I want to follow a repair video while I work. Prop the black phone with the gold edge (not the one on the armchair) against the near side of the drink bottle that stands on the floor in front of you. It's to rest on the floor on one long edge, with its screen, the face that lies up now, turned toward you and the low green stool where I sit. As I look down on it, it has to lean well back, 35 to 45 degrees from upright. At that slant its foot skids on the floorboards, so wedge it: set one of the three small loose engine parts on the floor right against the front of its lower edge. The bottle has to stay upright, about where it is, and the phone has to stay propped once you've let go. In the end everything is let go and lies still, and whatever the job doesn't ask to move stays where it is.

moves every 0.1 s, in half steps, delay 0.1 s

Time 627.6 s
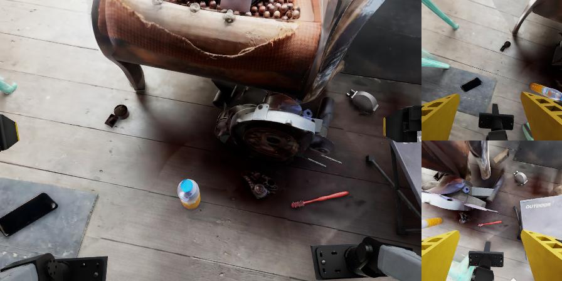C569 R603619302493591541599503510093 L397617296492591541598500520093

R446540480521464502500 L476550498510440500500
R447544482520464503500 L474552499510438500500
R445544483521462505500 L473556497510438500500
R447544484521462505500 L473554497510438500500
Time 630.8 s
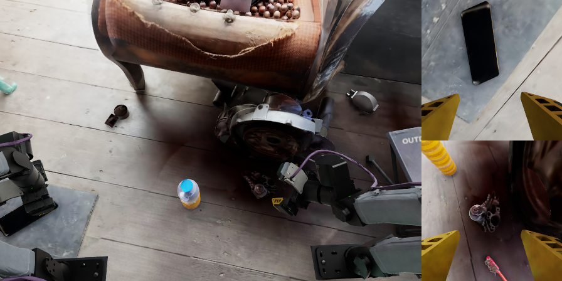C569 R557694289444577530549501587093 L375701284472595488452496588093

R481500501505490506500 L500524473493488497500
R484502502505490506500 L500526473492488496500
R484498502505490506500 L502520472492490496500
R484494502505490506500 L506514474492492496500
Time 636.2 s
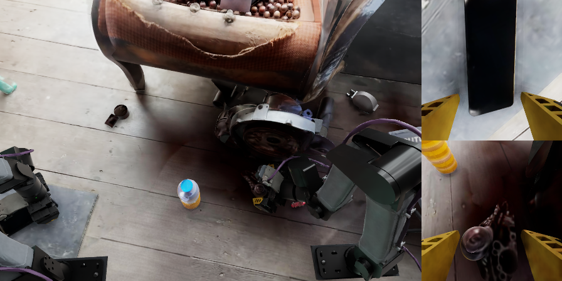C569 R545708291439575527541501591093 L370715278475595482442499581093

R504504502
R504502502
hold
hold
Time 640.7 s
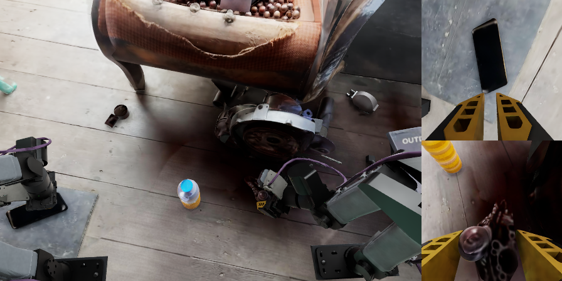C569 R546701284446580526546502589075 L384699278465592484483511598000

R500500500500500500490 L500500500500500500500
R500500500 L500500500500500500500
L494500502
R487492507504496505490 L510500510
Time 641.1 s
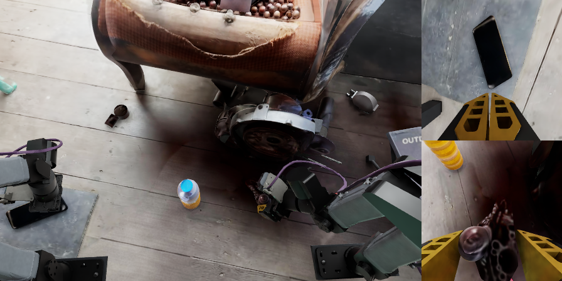C569 R548702281449583525548503588075 L385698277464592483488514598000

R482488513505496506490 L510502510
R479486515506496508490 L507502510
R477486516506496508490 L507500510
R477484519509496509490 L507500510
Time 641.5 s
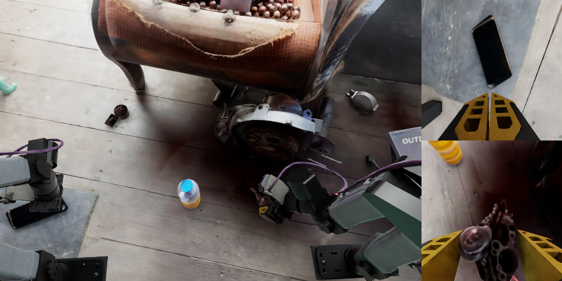C569 R549702280450584524548503588075 L385698277464592483488514598000

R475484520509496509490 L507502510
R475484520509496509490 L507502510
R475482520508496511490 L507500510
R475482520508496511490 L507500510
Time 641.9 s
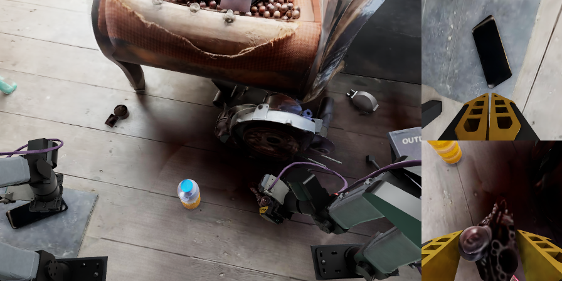C569 R549702280451584524548503588075 L385698277464592483488514598000

R475482520508496511490 L503508510504496499540
R474482519508496511490 L499514513509490499540
R474482519508496511490 L493520515512484496540
R474482519508496511490 L493526517515480497540
R474482519508496511490 L490528517518476494540
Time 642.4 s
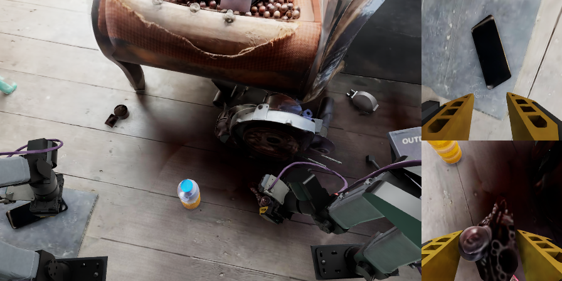C569 R549702280451584524548503588075 L384700277464592483483511598075

R474482519508496511490 L494530519520476493527
R474482519508496511490 L495530521520474493511
R474482519507496510490 L496530522519474491500
R476484518507496510490 L498530524520474490500
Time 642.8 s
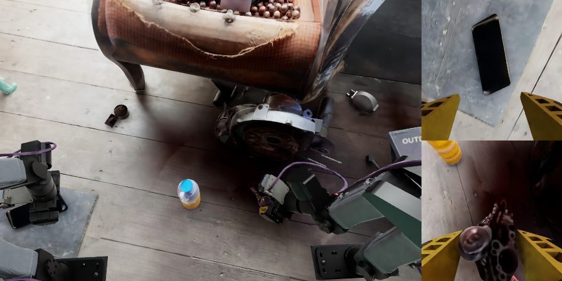C569 R548702281450583525548502588075 L381704277467593484473506596093

R479486515506496508490 L496528525521474492500
R484490509505496506490 L495534524520480493500
R487490507503496508490 L495540521515488494500
R487490507503496508490 L497542517511492495500
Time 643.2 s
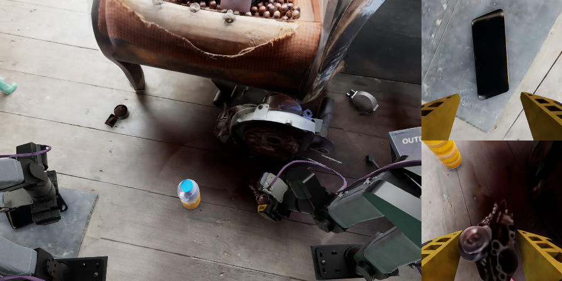C569 R547701282449582526548502588075 L380707278469594486465503594093

R487492507504496505490 L502532516511496495500
R486492505504496505490 L501526519511498495500
R487492507504496505490 L500524517509498496500
R489492508504498505490 L501526514509498496500
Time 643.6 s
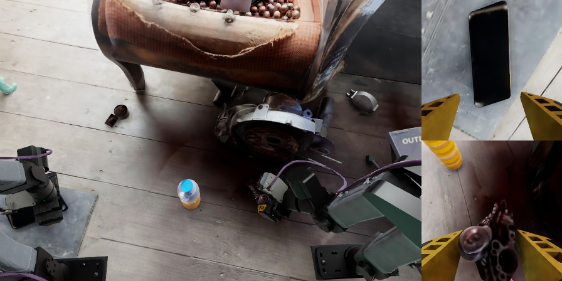C569 R547701282449582525548502588075 L379711278469594487463501593093

R490492507504498505490 L502526513506500495500
R489492505504498505490 L501526514508500497500
R489492505504498505490 L501524514506500495500
R490492507504498505490 L501518514506500495500
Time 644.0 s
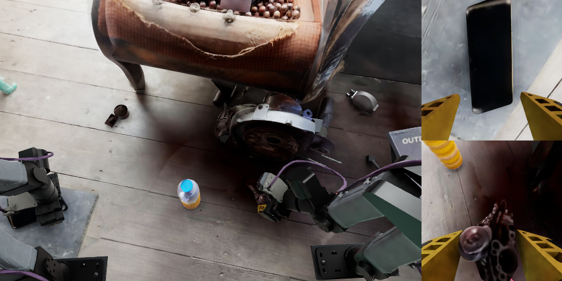C569 R547701282449582526548502588075 L378714277469594486463501593093

R490492507504498505490 L502512516506500495500
R490492507504498505490 L505508516506502495500
R489492505504498505490 L505508516506502495500
R489492505504498505490 L505508516506502495500
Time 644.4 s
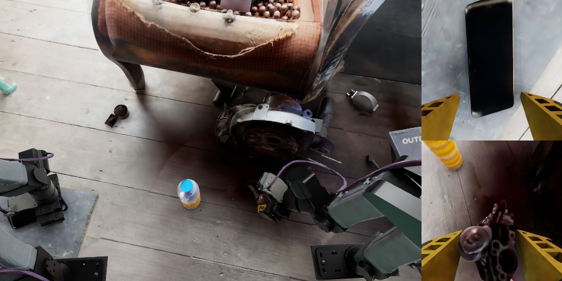C569 R547701282449582526548502588075 L378714277469594487463501593093

R489494505 L505508516506500495500
R491494504 L506508515506500495500
R491494504 L506508515506500495500
R492496503 L506508515506500495500
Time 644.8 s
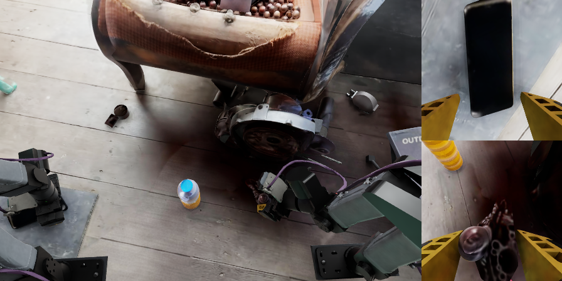C569 R547701282448582526548502588075 L378714278469594487463501593093

R492496503 L506508515506500495500
R492496503 L505508514506500495500
R492496503 L505508514505500496500
R492496503 L504506509
R492496503 L503504508
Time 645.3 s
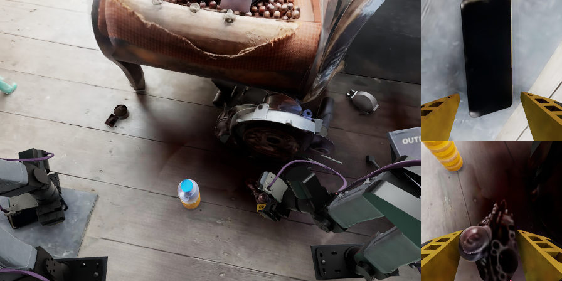C569 R547701283448581526548502588075 L378715278470595488463500593093

R494496502 L503502510
R494496502 L501502509
R494496502 L501502509
R494496502 L501502509
R494496502 L501502509
R494498502 L501502509
R494498502 L501502509
R495498504 L501502509
R497498502 L500500507
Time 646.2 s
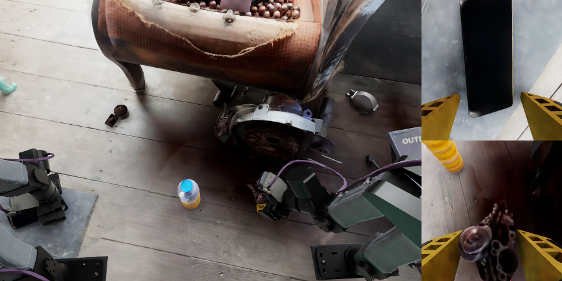C569 R546701283447581526547502588075 L379715278471595488463500593093

L499500508
L499500508
L494500505
L488500504
L487500502
L488498501
L492500503
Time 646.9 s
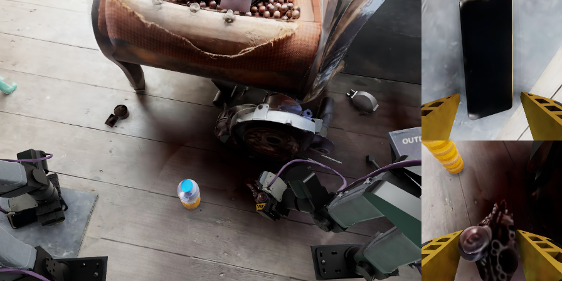C569 R546700283447580526547502588075 L377715278471595489462500593093

L495500504
L495500504
L497498502
L497498502
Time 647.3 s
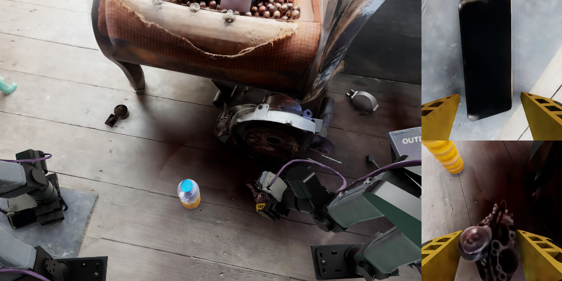C569 R546700283447580526547502588075 L377715278471595489463499593093

L498500504
L497500502
hold
L497500502
L497500502
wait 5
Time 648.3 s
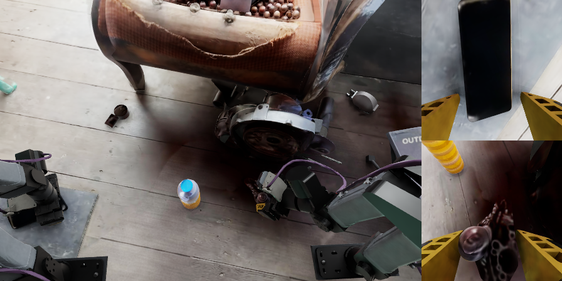C569 R546700283447580526547502588075 L377716278471595489463499593093

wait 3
L500498503502500499460
L500498503502500499460
L501498502500500500460
L501498502500500500460
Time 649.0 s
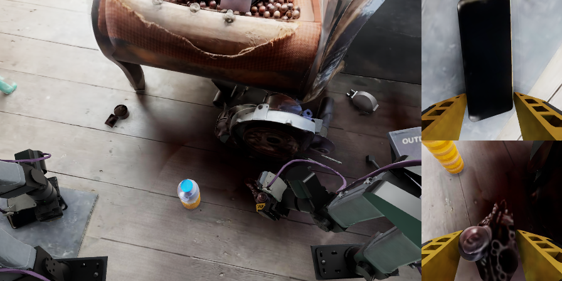C569 R546700283447580526547502588075 L377716278471595489463499593069

L501498502500500500460
L501498502500500500460
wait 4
R495498494 L500474500
R492496489499500498490 L500452500
R488494484496500498490 L509436499497508500490
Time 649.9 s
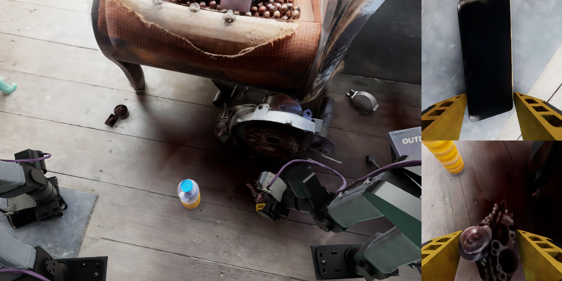C569 R545700282446580526546502589075 L377714279472596490463499593069

R488492484 L513430498495516504490
R492490486496506495490 L526440488486528505490
R493488487496508495490 L539452479479538505490
R497490490498510494490 L546462472473546507490
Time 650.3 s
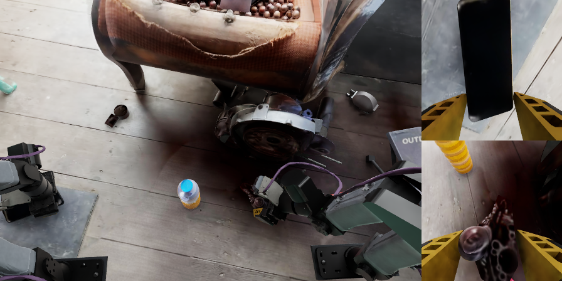C569 R542699278446581522543504590075 L381705282471596494475499597069

R500492490498512494490 L545464467473550510490
R502494489497512492490 L545468463472552513490
R502494489499512491490 L544468458473552514490
R502492489500512493490 L542472459475552516490
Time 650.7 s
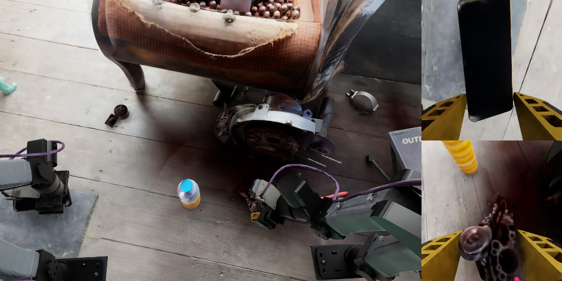C569 R540699275447582521543505590075 L390703282470595494498506600069

R502492489500512493490 L541472461476554518490
R503492490500512493490 L541474461477554519490
R504492492500512493490 L539476462477552519490
R506492491500514493490 L538476460479552518490
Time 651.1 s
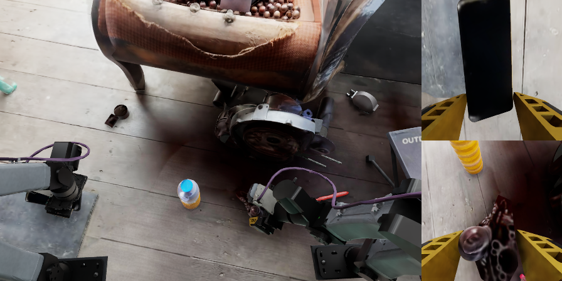C569 R539698271448583519543506590075 L402701280465594497530514594069

R503492490500514493490 L535476460480552520490
R503492490500512493490 L532476459482552520490
R504492492500512493490 L531476458482552520490
R504492492503512493490 L528478457482552520490
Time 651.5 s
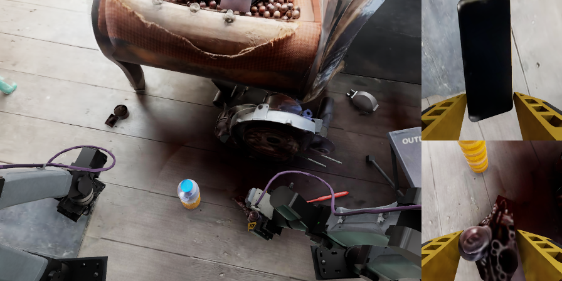C569 R538697268449584517543508590075 L411700278463593500551520584069

R504490492503514493490 L527478458485552521490
R504490492503514493490 L525478460485552521490
R505490494503514493490 L522476459486552522490
R504490495503514493490 L521476460488552521490
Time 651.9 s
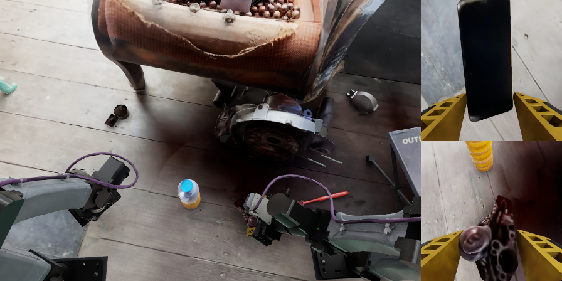C569 R537696264450585517543508590075 L421699274462592505571526565069

R504490495504514495490 L519476462489554523490
R504490495504514495490 L520474463491554521490
R505488496505514494490 L519474464492554520490
R506488495505514494490 L518474467494554522490
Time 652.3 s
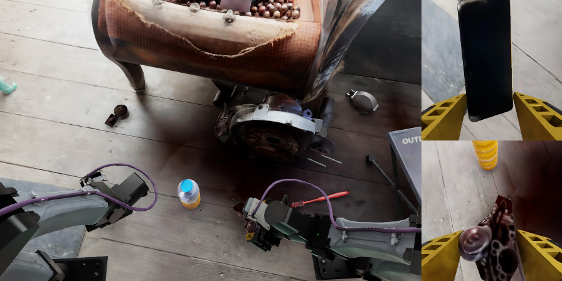C569 R536695261451585516544509590075 L430698269461592512586531541069

R505488496505514494490 L519472469495552521490
R505488496505514494490 L520472470497554520490
R506488498505514494490 L522472472499554518490
R506488498506514495490 L524472472499554518490
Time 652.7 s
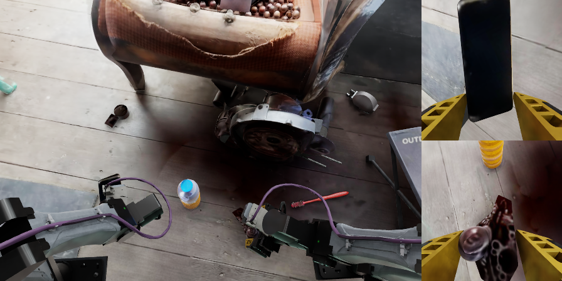C569 R535694257452586515544509589075 L438697262463591520593536511069

R506488498506514495490 L526470474501554519490
R506488498506514495490 L524470472501554519490
R504486499506514495490 L519472472503554518490
R503484500508514497490 L513474471504554519490
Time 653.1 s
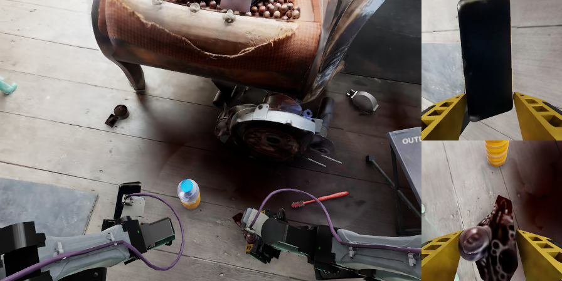C569 R535694253452587514544510589075 L445696257467591526592538486069

R503484500508514497490 L513474471504554519490
R504486499508514497490 L514474472507554520490
R506486501509514496490 L514474472509554519490
R507486500509514496490 L511478475511554519490
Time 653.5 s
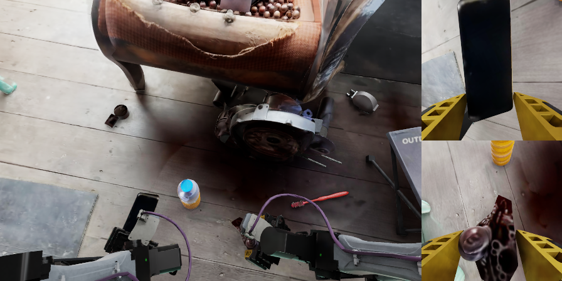C569 R534692250453587514544510589075 L452695249473590533583539461069

R506484501509514496490 L508480474511556519490
R505482504509516496490 L509484479514556519490
R505482504510516497490 L510488480516556518490
R506484505510516497490 L514492485520556518490
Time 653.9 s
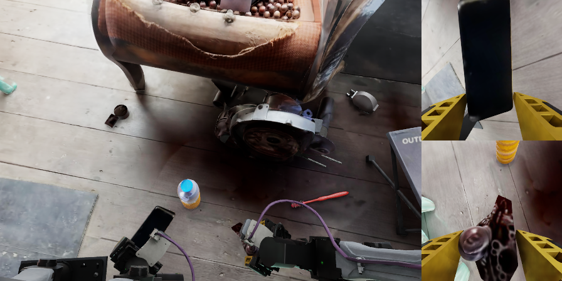C569 R534691246453587513544510589075 L456695242480589540568542440069

R508484504510516497490 L519494489521556515490
R506484505510516497490 L528498497523556511490
R506482505510516497490 L538500502525554507490
R505482506512516499490 L548502512527552503490
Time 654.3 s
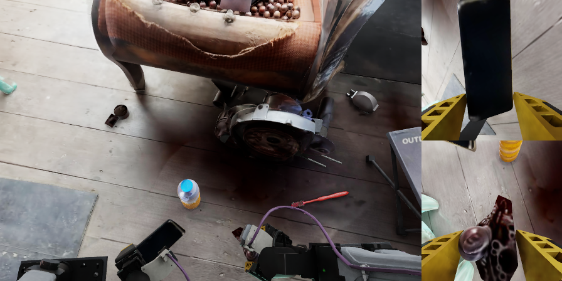C569 R534690243454588513545510589075 L458696238486586548546549426069

R505482506513516498490 L557502518528548502490
R504484509513516498490 L562502531530544500490
R504484509513516498490 L567500541533540501490
R502486513513516498490 L570500553534536500490
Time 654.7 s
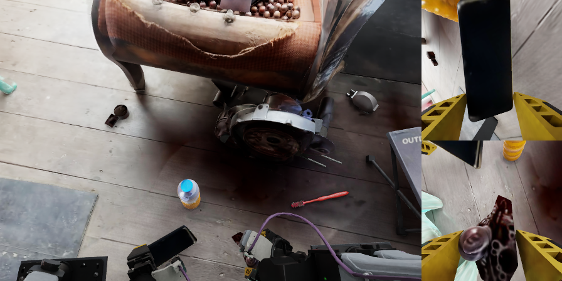C569 R533689239455588513546510588075 L466700239495581558527557422069

R503488515515516497490 L573498560534532500490
R500492517516516495490 L576496571536526499490
R500498517516516495490 L573492573536522499490
R504502522518516494490 L556488556530518498490
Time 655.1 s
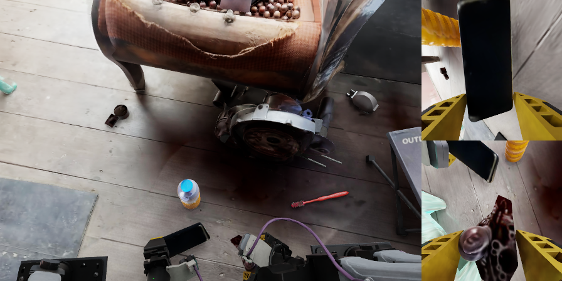C569 R531688237454588514547510588075 L475703247499576565517565426069

R506510525518516494490 L550486552529516496490
R501512529518514494490 L545484549528512497490
R497510530519514496490 L545486549526510496490
R490504527517512500490 L539484543524508495490
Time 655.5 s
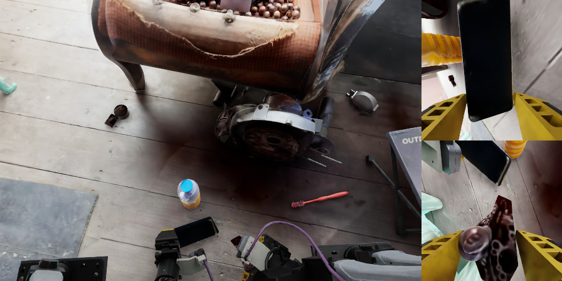C569 R532691238459590517549506587075 L480703252502572569513569428069

R486500528517512503490 L533484538523506494490
R483500527516512505490 L529484533521504495490
R484502529518512504490 L529484533521504495490
R485502531517512503490 L527484534521504495490
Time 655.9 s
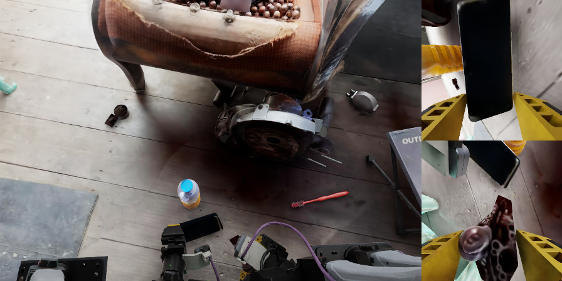C569 R531693238459590518549505587075 L483704254503570571510571430069

R485502531517512503490 L526484533520502493490
R483502532518512504490 L525484534520502493490
R488500531518512504490 L522482531520502493490
R492498530517512503490 L519482526520500493490
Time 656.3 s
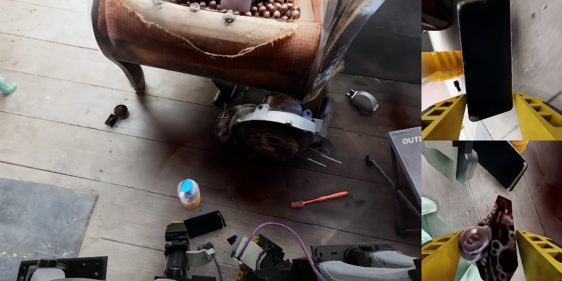C569 R529695238459589518549505587075 L485704256503569572509572431069

R495494531517512503490 L516480523519500491490
R495492531517510503490 L514480519519500491490
R497494530517510503490 L511480519517500493490
R500494530516510501490 L511480519517498493490
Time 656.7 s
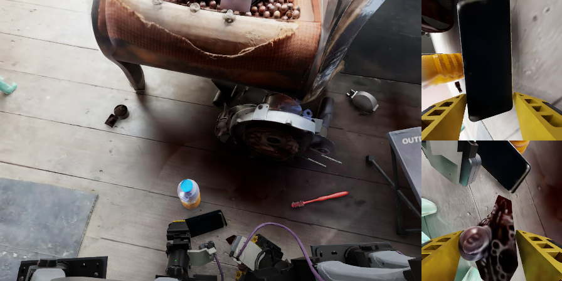C569 R529694238459589518549505587075 L485704257504569573508572431069

R500494530516512501490 L510480517517498493490
R500496530516510501490 L511480519516498491490
R500496530516510501490 L510480517516498491490
R500496530516510501490 L510482517516498491490
R500496530516510501490 L509482519517498493490
R502496530516512501490 L509482519517498493490
R501496529516510501490 L509480519516498491490
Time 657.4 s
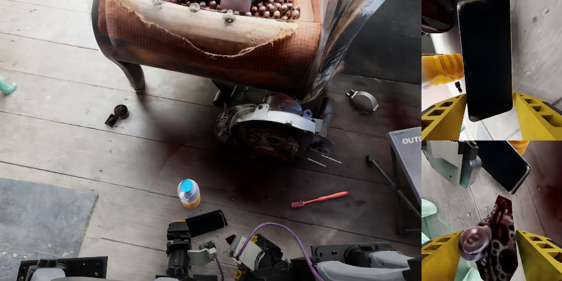C569 R529694238458589519550504587075 L485704257504569573508572431069

R500494527513510501490 L510480517516498491490
R500494524513510501490 L510480517516498491490
R500496524513510501490 L509480519516498491490
R500496524513510501490 L510480517516498491490
R503496525513510501490 L510480517516498491490
R502496523513510501490 L509480519517498493490
R502496523513510501490 L509480519516498491490
R502496523513510501490 L511480519516498491490
R502496523513508501490 L510480517516498491490
R502496523513508501490 L509480519517498493490
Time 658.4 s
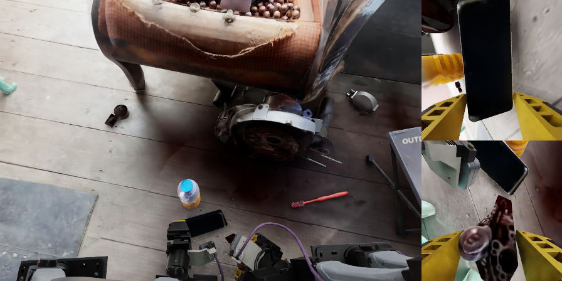C569 R528694239458588521550503586075 L485704257504569573508572431069

R502496520510508500490 L509480519516498491490
R501496519510508500490 L510480517516498491490
R501496519510508500490 L510480517516498491490
R484508522512508503490 L501486522516498491490
R469518525514508509490 L492490526516498491490
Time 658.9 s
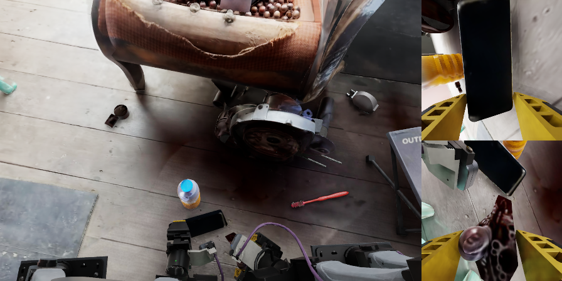C569 R528695240458588522551502586075 L485704257504569573508572431069

R454526528517508513490 L482496530517498493490
R444522528517508520490 L472500533516498495490
R433516531519506523490 L469500532516498495490
R430512529519506526490 L471500531515498494490
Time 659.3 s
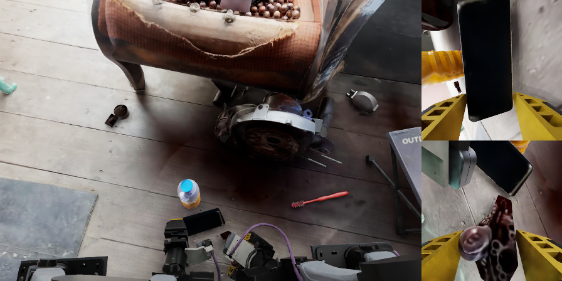C569 R523702241456586525552501586075 L482706259504569573509572431069

R446500527518506521490 L482494526517498493490
R453498527517506520490 L486494525517498493490
R458500528517506517490 L488494524517498493490
R461506528516506515490 L484494526517498493490
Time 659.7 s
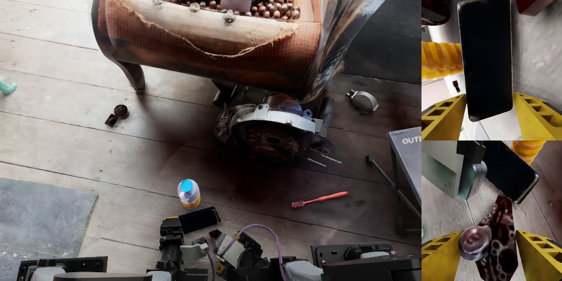C569 R514705242449581528552502586075 L480708260505569573510572431069

R473502527515506511490 L484490526516498495490
R478498528514506509490 L488490524516498495490
R481496528514506509490 L489492523515498497490
R482500530514506509490 L486492522515498497490
